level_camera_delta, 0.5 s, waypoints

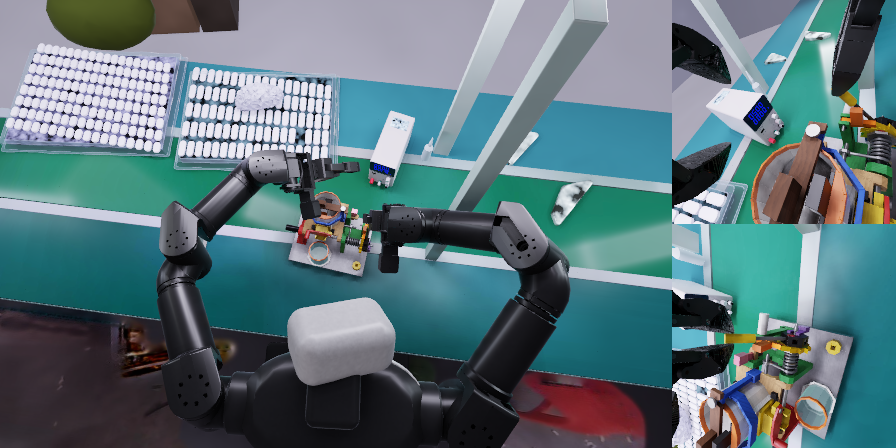R 103 1198 446, -17 91 39, -99 -17 -2, 13. L 36 1157 578, 64 70 33, -76 64 10, 75. Camera 1389, 0 94 34, 100 0 0

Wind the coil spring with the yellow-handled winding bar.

R499507496500500500487 L500500500500500500501
